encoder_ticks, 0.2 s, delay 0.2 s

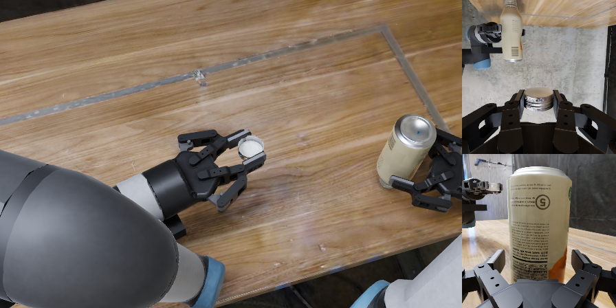R joints -249 -59 121 -61 -31 177, 421 -377 89, 61 79 2, 79 -61 2, 85. L joints -216 -48 122 -255 -132 -180, 448 -107 206, 21 -98 0, 98 21 0, 35. Camera 58 38 916, 48 -15 -87, -30 -96 0
-783,1379,3428,1360,1695,4065,85,-405,1503,3439,-849,543,-3,35

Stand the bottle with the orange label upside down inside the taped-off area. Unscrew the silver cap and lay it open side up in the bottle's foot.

-820,1379,3415,1369,1659,4067,85,-474,1516,3387,-810,573,-3,0
